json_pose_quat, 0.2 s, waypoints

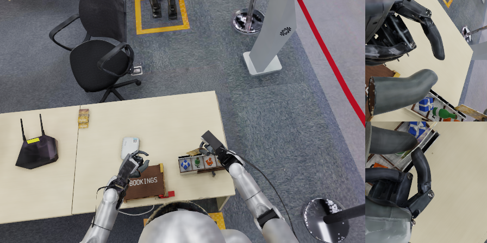R 468 -93 190, -22 88 -43, 97 22 -5, 0, tips -23 156 33, -7 149 78, -19 120 31, -40 123 35, -59 115 34. L 419 139 246, 13 -99 -9, -99 -14 6, 19, tips 45 -120 83, 40 -147 118, 16 -111 61, -1 -116 67, -23 -112 66. Camera 35 -6 1305, 46 -1 -89, -6 -100 -2
{"right": {"position": [0.468, -0.093, 0.190], "rotation": [0.431, -0.536, -0.652, -0.317], "gripper": 0.000, "thumb": [-0.023, 0.156, 0.033], "index": [-0.007, 0.149, 0.078], "middle": [-0.019, 0.120, 0.031], "ring": [-0.040, 0.123, 0.035], "little": [-0.059, 0.115, 0.034]}, "left": {"position": [0.419, 0.139, 0.246], "rotation": [0.459, 0.570, -0.471, 0.493], "gripper": 0.019, "thumb": [0.045, -0.120, 0.083], "index": [0.040, -0.147, 0.118], "middle": [0.016, -0.111, 0.061], "ring": [-0.001, -0.116, 0.067], "little": [-0.023, -0.112, 0.066]}}

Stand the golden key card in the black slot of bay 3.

{"right": {"position": [0.480, -0.120, 0.173], "rotation": [0.335, -0.583, -0.706, -0.224]}, "left": {"rotation": [0.457, 0.570, -0.472, 0.494], "gripper": 0.025}}
